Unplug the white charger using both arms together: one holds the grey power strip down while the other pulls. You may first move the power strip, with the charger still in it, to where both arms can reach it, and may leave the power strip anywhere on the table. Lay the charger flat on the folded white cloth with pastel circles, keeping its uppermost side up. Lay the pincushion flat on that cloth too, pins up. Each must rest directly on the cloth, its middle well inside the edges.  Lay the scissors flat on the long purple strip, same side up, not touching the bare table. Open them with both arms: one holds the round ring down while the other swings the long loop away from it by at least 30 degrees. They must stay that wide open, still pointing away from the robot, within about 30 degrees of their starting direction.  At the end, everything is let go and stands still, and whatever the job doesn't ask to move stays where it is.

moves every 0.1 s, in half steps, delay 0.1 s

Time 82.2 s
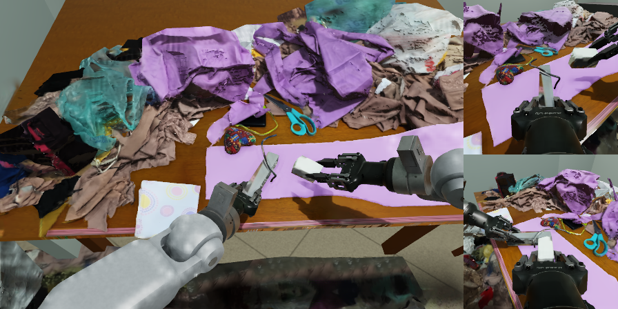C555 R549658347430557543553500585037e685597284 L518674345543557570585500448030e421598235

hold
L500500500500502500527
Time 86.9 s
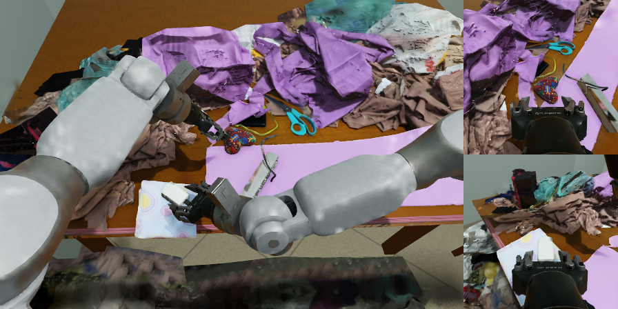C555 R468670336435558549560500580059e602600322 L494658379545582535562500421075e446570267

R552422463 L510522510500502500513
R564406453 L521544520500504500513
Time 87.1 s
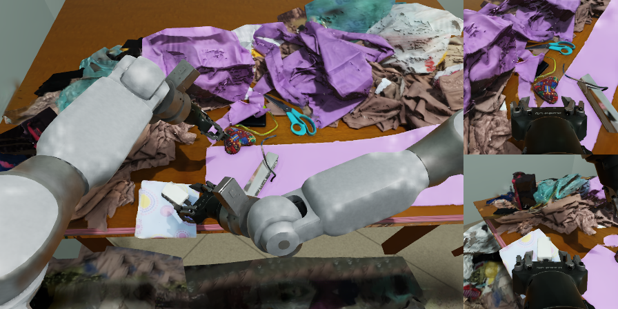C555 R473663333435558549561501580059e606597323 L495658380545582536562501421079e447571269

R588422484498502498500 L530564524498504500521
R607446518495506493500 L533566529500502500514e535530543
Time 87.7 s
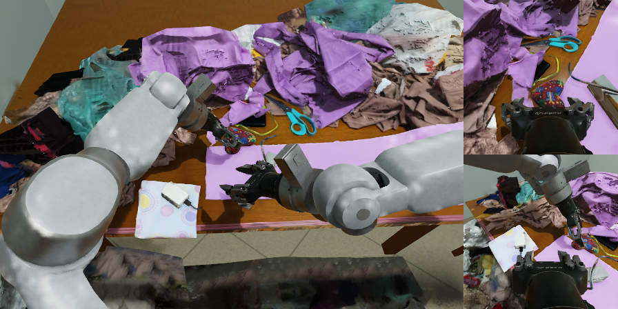C555 R505651341443566549566501575056e637587318 L503675387546582534559500420101e455579279

R616494574491512492493 L511522508500500500460
R614498578491512492495 L504506503500500500460
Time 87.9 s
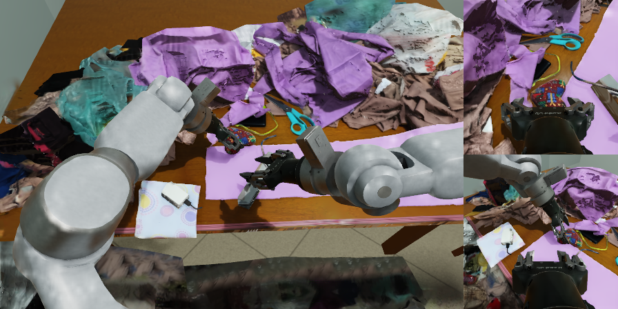C555 R517650348447569549569502573052e646586314 L505678388546582534559500419092e456581280

R610504586493514493492e571476458 L502500502500500500460
R609508591493514493494e558470460 L502500500500500500460
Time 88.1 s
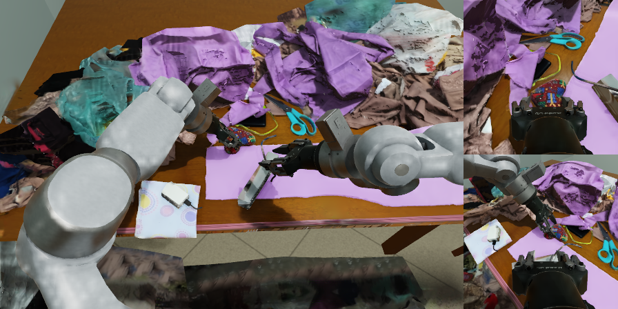C555 R527651356450571549572502570048e654584310 L504678388546582534559500420063e456581280

R606514595492512490490 L502500498500500500460
R605516601494514491493 L502500498500500500460
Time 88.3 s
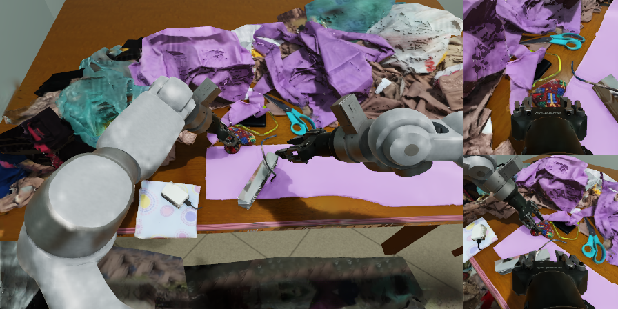C555 R538653364454575548574502567043e659582307 L505678388546582534559500420063e456581280

R603518602493514493490 L502500498500500500460
R601520600493512493493e512470482
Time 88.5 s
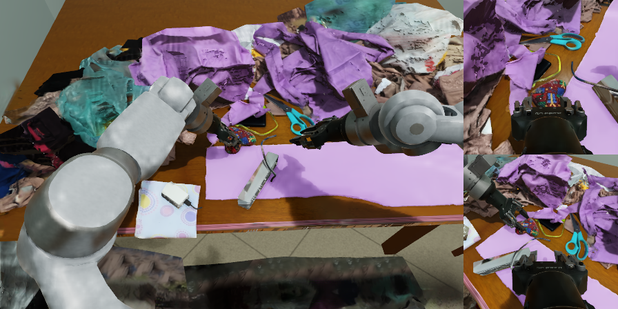C555 R547654373458577548576501564037e662581305 L505678388546582534559500420063e456581280

R597520601493512493490e498458487 L500478498
R598518599494512491493 L500454500
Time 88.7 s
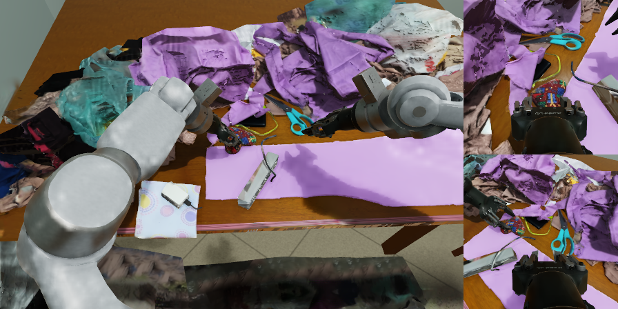C555 R557657383462579547579502562032e663579303 L505677388546582534560500420063e456580280

R575514577495510493493 L500428502
R556510559497508495500e486474501 L500418502
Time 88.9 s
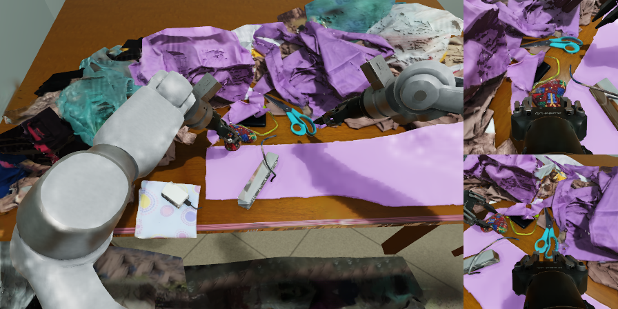C555 R565658391465581547581501559027e662577303 L505670388546582534559500420063e456577279

R525508527e480462500 L500428502
R512498514 L502446502
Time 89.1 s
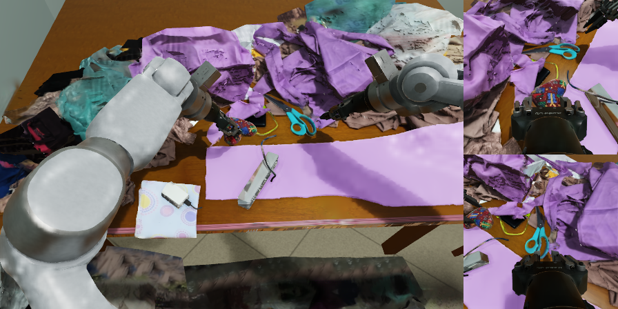C555 R568660394467582546582501558025e661575303 L505662388546582534559500420063e456573278

L500476500
Re494488499 L500490500e508488499
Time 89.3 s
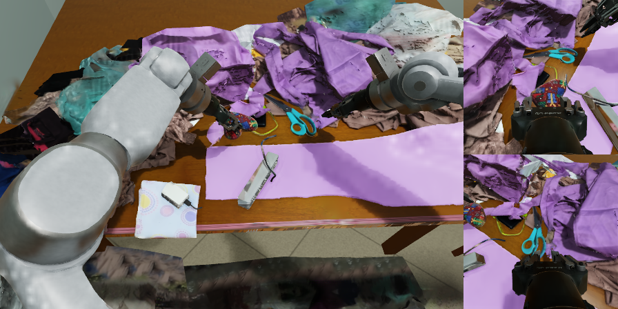C555 R569659395467582547582500558025e660573303 L505659388546582534559500420063e456572277

Re494488499 Le508492501
hold
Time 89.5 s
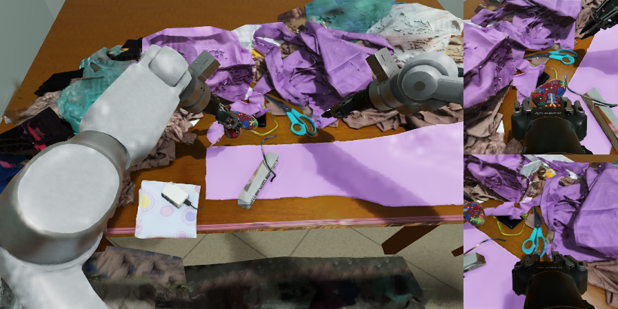C555 R568659395467582546582500558025e659573303 L504659388546582534560500420063e457571277

hold
hold
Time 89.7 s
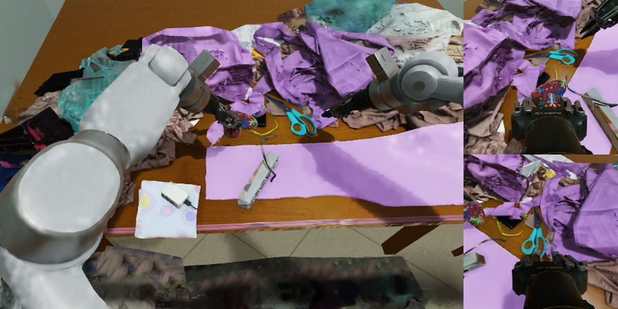C555 R568659395467582547582500558025e659572304 L505659388546582534560500420063e456570276

R492522513 L482500476
R481544523500502500500 L460500452
R481562527e447496531 L429498420500496500490
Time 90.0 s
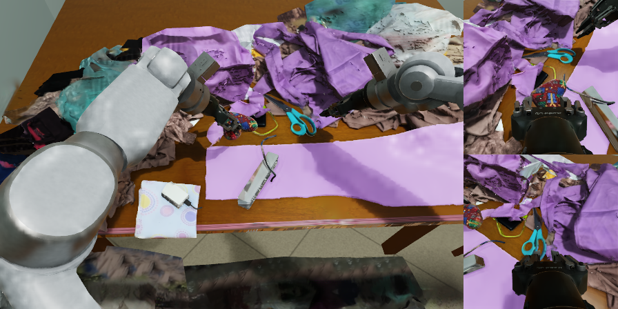C555 R566663397467582547582500557025e656573305 L501659384546582535560501420063e452569272

R480564529500504498500e441492532 L421498400
R486552530 L419498387
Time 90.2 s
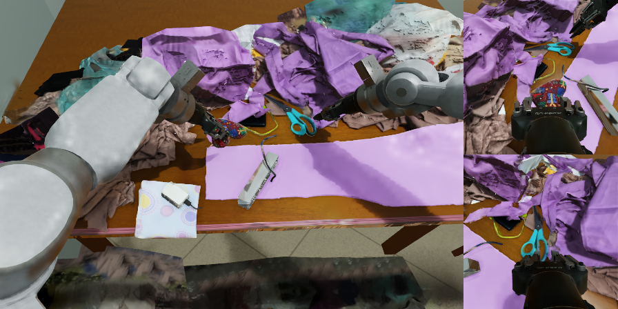C555 R564669400467582547583500556025e651573308 L492658374545582536561501421063e445567263

R487544524 L421500388
R490536521 L421498388498498498490
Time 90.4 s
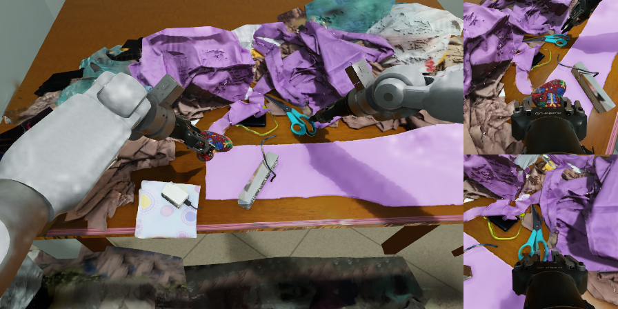C555 R562673402468582548583500556025e647574311 L483658363545582536561501421063e437565252

R490534519e463498515 L421498388
R496520511500500500475e468486508 L421498388
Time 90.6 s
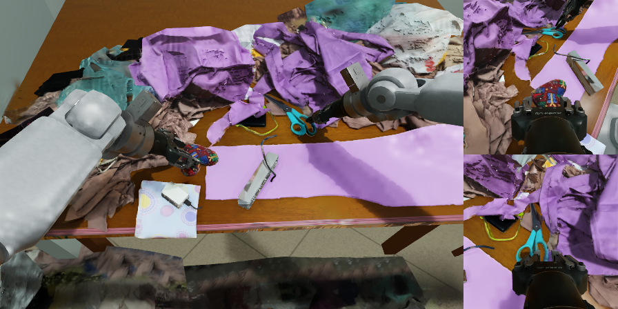C555 R561677404468582548583501556025e644574312 L474658352545582536562501421063e431566241

R503508505500498498475 L421500390
R503498505500500500485 L420506392
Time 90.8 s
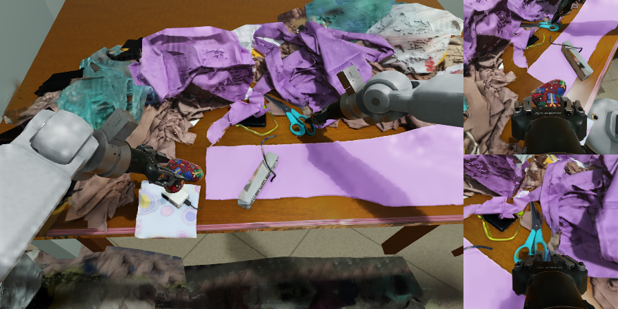C555 R561678404468582547583500556013e642574313 L465658341545582535562501421063e426568228

R500498502500500500488 L420514394500498498490
R500498500500500500488e486484499 L448548429
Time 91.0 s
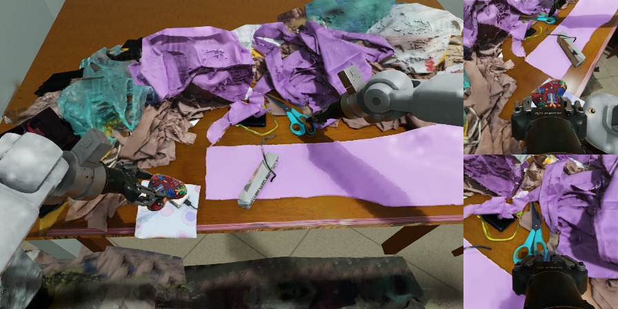C555 R561678405468582547583500556013e642573313 L456659330544582536562501421063e423573218

R500500500500500500488e484480499 L478580463
R505470495 L495578483
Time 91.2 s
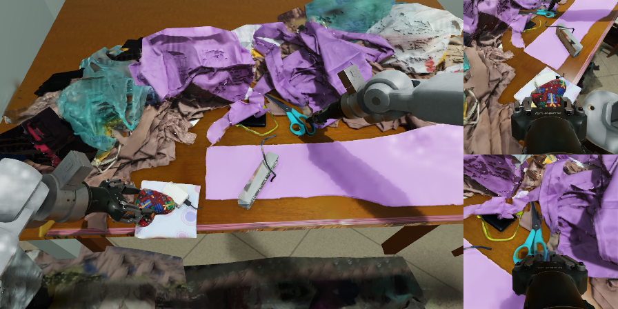C555 R561678405468582547583500556013e641572313 L453666326545582537562501421063e421577213

R507444485 L498564489
R509430485 L500530498
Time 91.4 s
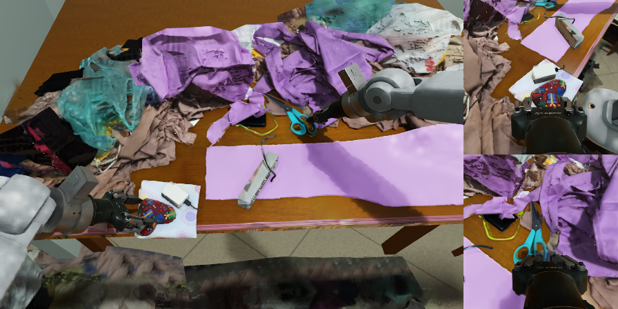C555 R562673403468582547583500556013e642569311 L453673325545582536562500422063e420579214

R507438485 L500510500
R504466489e495464483
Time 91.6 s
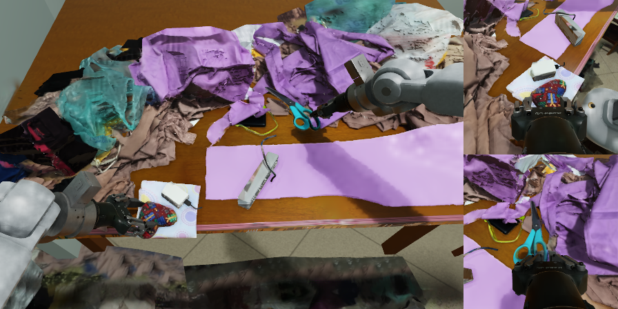C555 R563667402468582547583500556013e644565309 L453674325545582536562500422063e420579214

R501488496e487474492
hold
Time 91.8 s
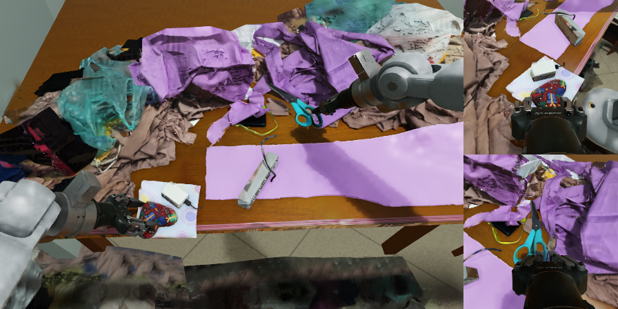C555 R563665402468582547583500556013e644563308 L453674325545582536562500421063e420579214

hold
hold
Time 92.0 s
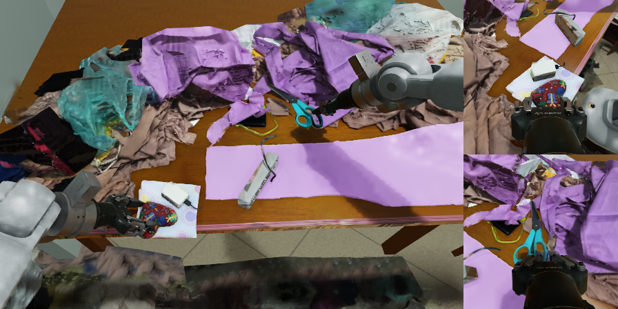C555 R563665401468582547583500556013e643563308 L453674325545582536562500422063e420579214

hold
hold
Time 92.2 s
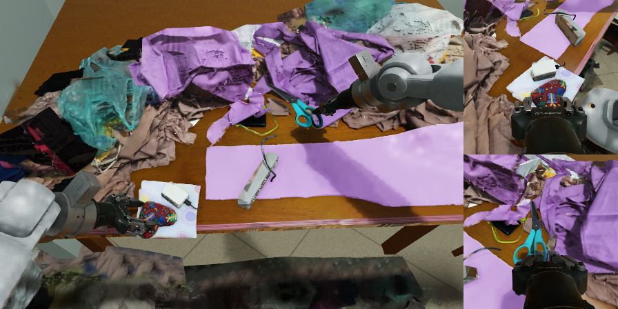C555 R563665401468582547583500556013e643562308 L453674325545582536562500422063e420579214

hold
hold
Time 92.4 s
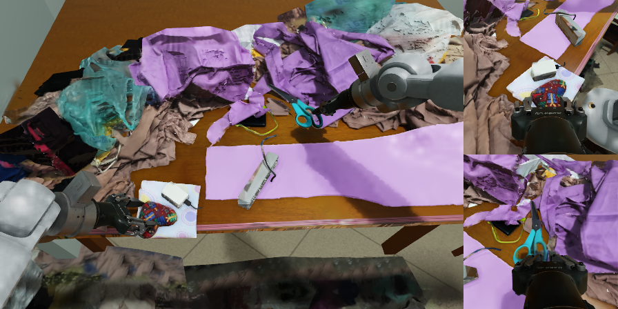C555 R563665401468582547583500556013e643562308 L453674325545582536562500422063e420579214

hold
L500500500500500500524
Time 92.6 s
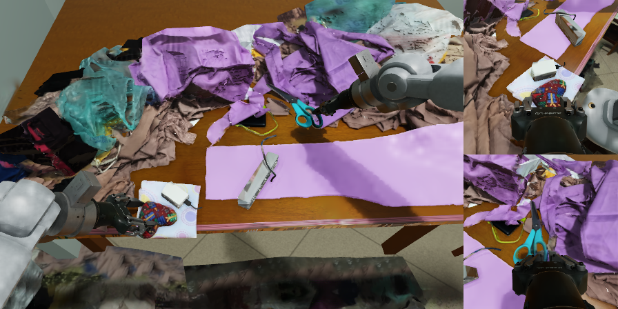C555 R563665401468582547583500556013e643562308 L453674325545582536562500422063e420579214

L500500500500500500524
L500500500500500500521
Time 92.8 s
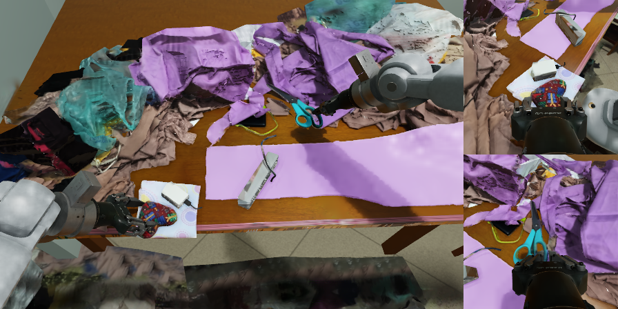C555 R563665401468582547583500556013e643562308 L453674325545582536562500422080e420579214

L500500500500500500507
hold
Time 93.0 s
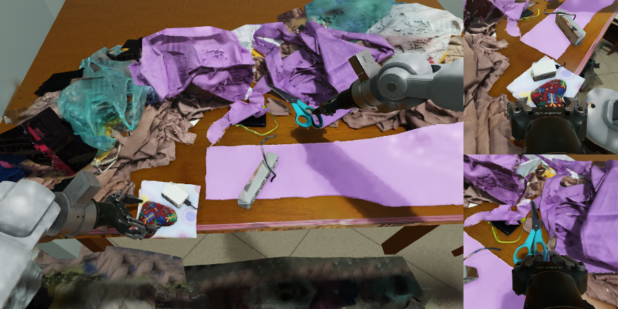C555 R563665401468582547583500556013e643562308 L453674325545582536562500422086e420579214

hold
hold
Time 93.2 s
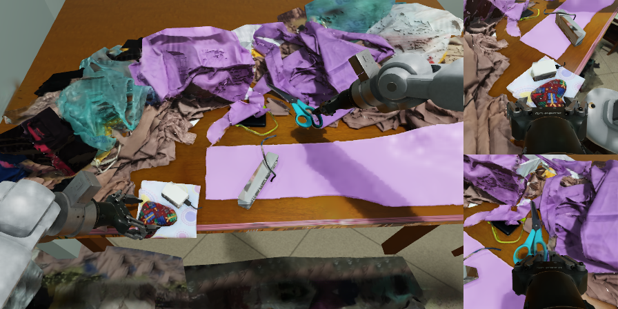C555 R563665401468582547583500556013e643562307 L453674325545582536562500422086e420579214

hold
R522500480 L500472500
R546500458 L500442500
R581502434500498500490 L518408503
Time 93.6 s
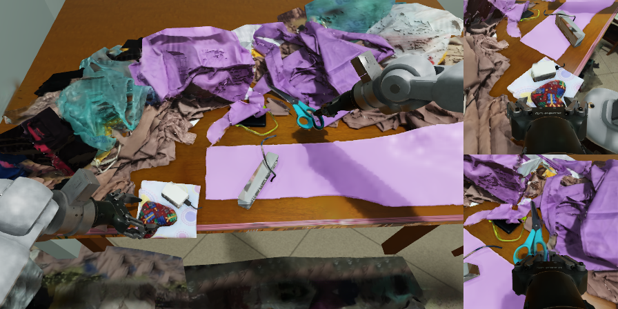C555 R567665398468582547583500556013e648561304 L453669325545582536562500422086e421578213

R597504416e590480429 L538396503500502498500
R603504405e595484416 L586426510503506496494
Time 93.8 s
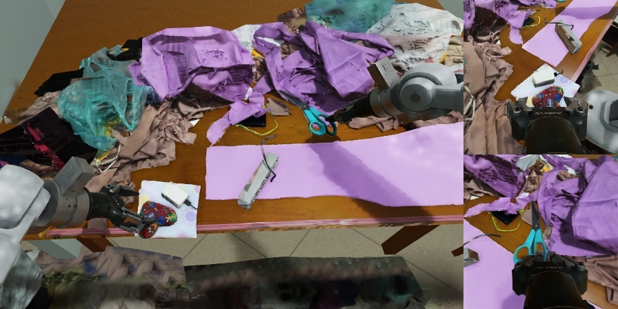C555 R577665390467582547582500557013e657559298 L456659325545582536562499422086e421576212

R601504403498496500490 L619466514503508494494
R601504403 L637492505499510494490
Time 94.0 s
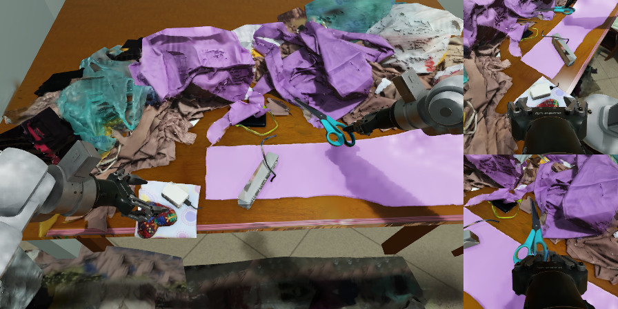C555 R587665381467582547581500558013e667559289 L467654328548580536561500421082e422573214

R603504403 L637494505499510496493
R599502402500498502490e592530377 L637494507501510496491
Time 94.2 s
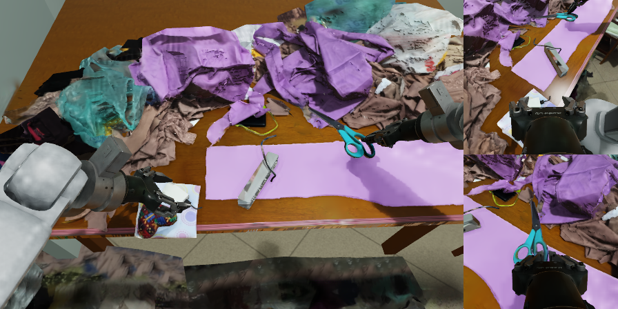C555 R598666371467582547581499558013e677562278 L480653330550579535559499419076e423571218

R597502404e581534369 L635496507501510494494
R579526423 L633498506501510494491e531456563
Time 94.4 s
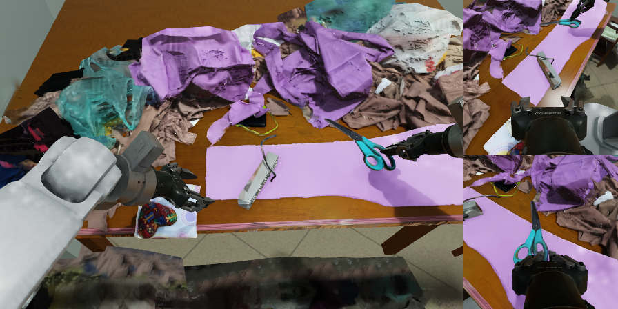C555 R609666362467582546580499559013e685565266 L494652331553578534557498418071e426567224

R555548443500498502490 L635498507501510494494e538454570
R528556469e502496490 L633502504501510496492
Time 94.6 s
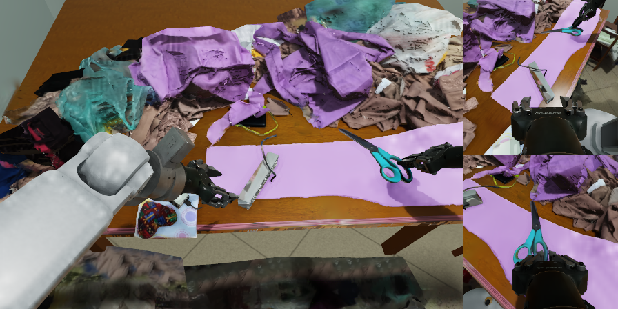C555 R615670356466582546580499560013e689568259 L508651333556576534554497416066e429563231

R510552490e488488520 L631506506501510496495
R505534495 L633506506501510496492
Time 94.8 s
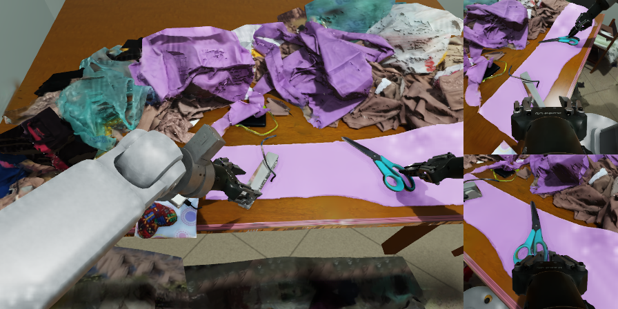C555 R615675355465581546580500560013e689568259 L521651334558575532552497415062e433560239

R504514499 L633508508501508494495
R502500502 L633510508501510494493
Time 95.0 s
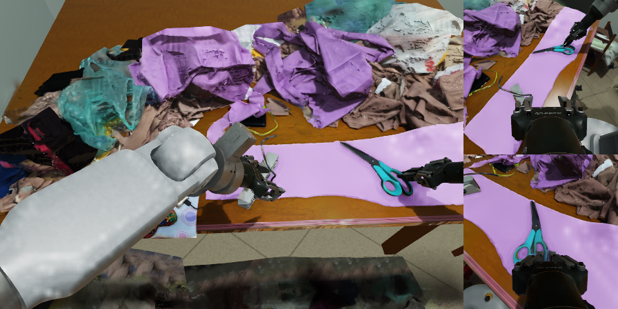C555 R616677354465582546580500560013e689567260 L535652336560573532550497413058e438559247

R502500502e486478510 L631514508501510494495
Re484474511 L628514513501508494493
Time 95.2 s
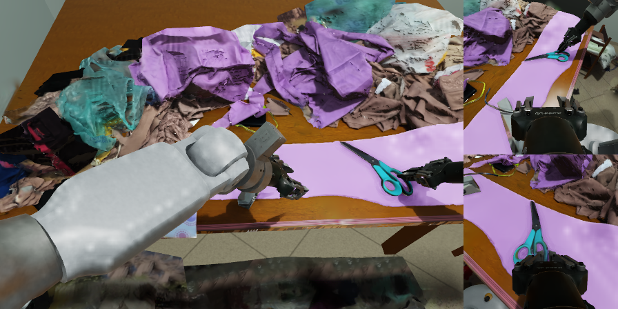C555 R615676355465581546580500560013e688566260 L549653336563572530546496412055e444558256

R504504499 L626516513501508494495
L627516515501508494494
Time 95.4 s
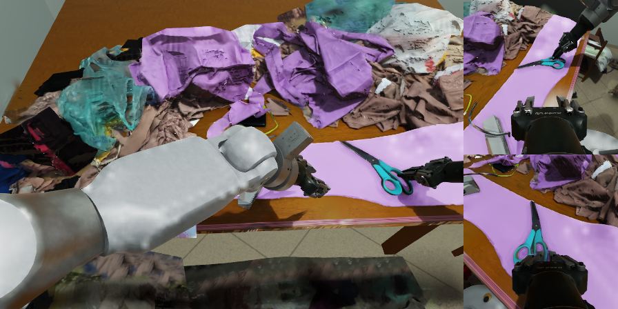C555 R616677355466582546580500560013e687564261 L562655338565571528544495410051e451559265

L627516515501506494500
L623514517503506496494
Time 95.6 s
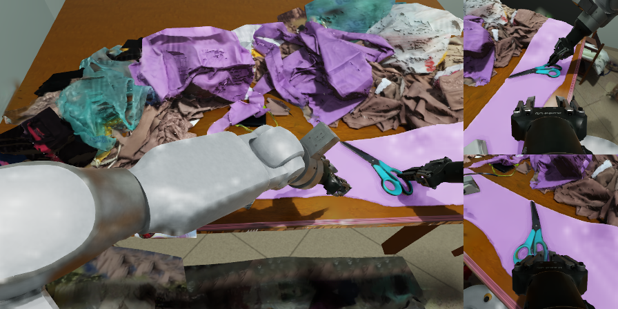C555 R616677354466582546580500560013e687564261 L575657339567569527542494409048e459561273

Re488482508 L619512516503506496500
Re488482508 L591508515503506496500e548540550
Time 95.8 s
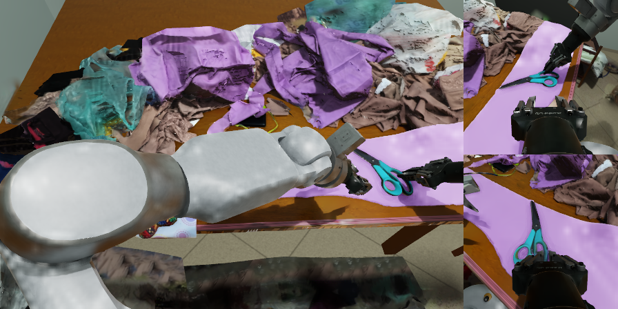C555 R616677355465582546580500560013e686563261 L588658340569568525539495408045e466564279

L563506512501504496500e528542536
L528502511
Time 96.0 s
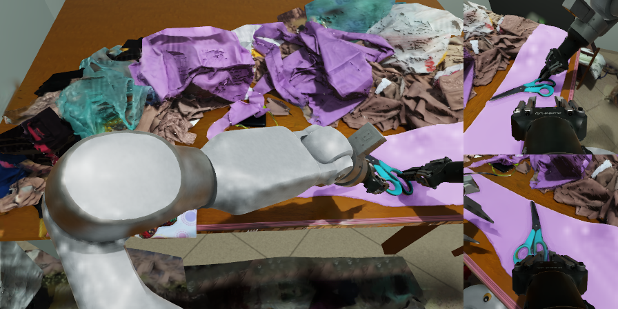C555 R616677355466582546580500560013e686562262 L594659341570567525538495408044e470567283

L511500504
L497500504
